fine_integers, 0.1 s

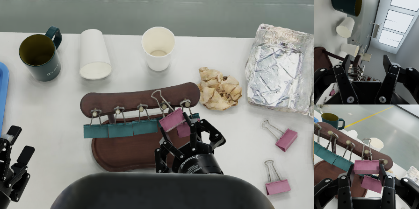R 360 -42 198, 83 32 -45, 48 -82 31, 50. L 320 249 213, 92 -31 -22, 28 16 95, 67. Camera 48 -13 1149, 35 1 -94, 2 -100 0
35995,-4209,19793,-25018,-9400,-16452,4980,32024,24905,21271,13668,12541,7104,6746

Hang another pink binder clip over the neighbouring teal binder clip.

35286,-4851,19137,-25058,-9426,-16406,776,32024,24902,21275,13659,12544,7099,6754
